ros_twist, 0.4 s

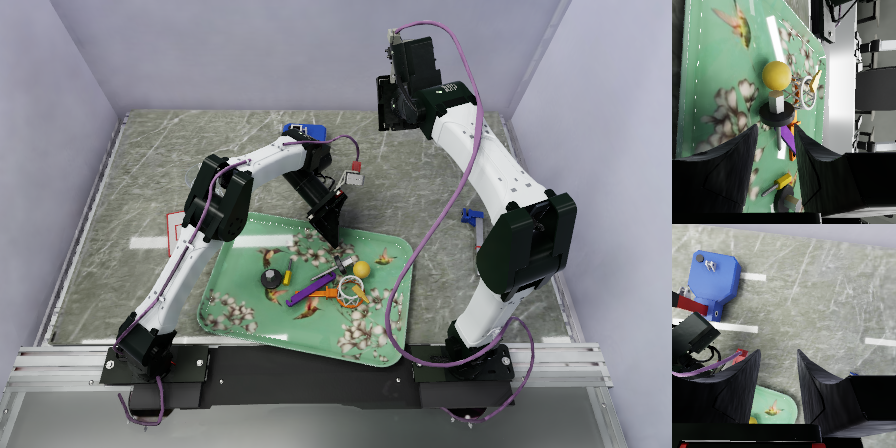R 438 -172 269, 77 9 -63, 13 -99 1, 39. L 264 -55 62, -62 -67 -40, -58 5 82, 37. Camera -197 -38 878, 53 -2 -85, -1 -100 1

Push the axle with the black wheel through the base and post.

right_twist: {linear: {x: -0.001, y: -0.001, z: -0.003}, angular: {x: 0.00, y: 0.01, z: 0.01}}
right_gripper: {position: 0.039}
left_twist: {linear: {x: 0.001, y: -0.020, z: -0.006}, angular: {x: -0.02, y: -0.06, z: 0.02}}
left_gripper: {position: 0.038}
